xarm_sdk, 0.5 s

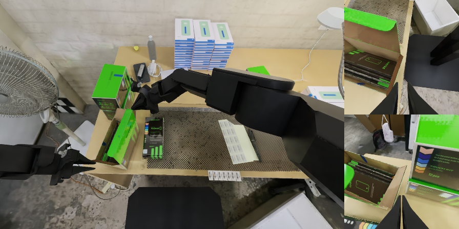R 542 168 131, -15 84 -52, 98 18 0, 2. L 316 275 147, 8 -66 -75, -99 -12 -1, 14. Base. Camera 217 23 647, 50 -1 -87, 0 -100 1
right.set_servo_cartesian([541.9, 168.0, 131.1, 179.7, -58.8, 100.8])
right.set_gripper_position(14)
left.set_servo_cartesian([315.9, 274.6, 146.5, -179.3, -41.8, -83.7])
left.set_gripper_position(116)
base.move(0.0, 0.0, 0.0)

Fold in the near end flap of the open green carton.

right.set_servo_cartesian([530.7, 174.7, 127.0, 179.8, -58.4, 104.2])
right.set_gripper_position(20)
left.set_servo_cartesian([317.8, 263.2, 122.2, -180.2, -42.0, -82.8])
left.set_gripper_position(19)
